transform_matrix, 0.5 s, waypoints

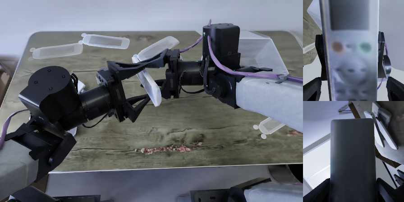R 300 -3 199, 18 95 -27, -50 -15 -85, 51. L 259 -3 223, 49 -86 -12, 46 14 87, 75. Camera 34 0 557, 47 -5 -88, -4 -100 3
right matrix: 0.848 -0.500 0.178 0.300 -0.285 -0.147 0.947 -0.003 -0.447 -0.854 -0.267 0.199; gripper: 0.051
left matrix: 0.739 0.462 0.490 0.259 0.482 0.145 -0.864 -0.003 -0.471 0.875 -0.116 0.223; gripper: 0.075

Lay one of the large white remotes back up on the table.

right matrix: 0.849 -0.497 0.177 0.298 -0.288 -0.156 0.945 -0.005 -0.442 -0.853 -0.276 0.197; gripper: 0.037
left matrix: 0.756 0.466 0.460 0.251 0.478 0.086 -0.874 0.011 -0.447 0.881 -0.158 0.220
